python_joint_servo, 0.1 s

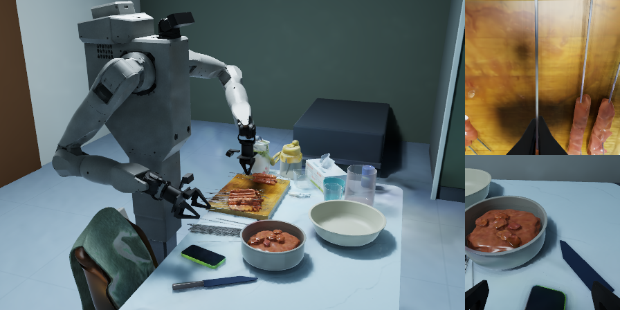R joints 41 -5 -18 129 -10 -20 11, 381 -349 189, 94 -1 -34, -1 -100 2, 89. L joints 44 70 -86 -121 -52 -31 61, 342 261 92, 1 -1 -100, 6 100 -1, 3. Camera 976 -1648 915, -33 88 -34, 94 35 0
right.servo_j([0.709, -0.082, -0.317, 2.250, -0.180, -0.347, 0.186])
right.gripper.move(0.089)
left.servo_j([0.775, 1.223, -1.493, -2.117, -0.916, -0.546, 1.059])
left.gripper.move(0.003)

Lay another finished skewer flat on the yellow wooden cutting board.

right.servo_j([0.710, -0.081, -0.314, 2.245, -0.180, -0.341, 0.188])
left.servo_j([0.744, 1.209, -1.518, -2.039, -0.980, -0.565, 0.983])
left.gripper.move(0.001)
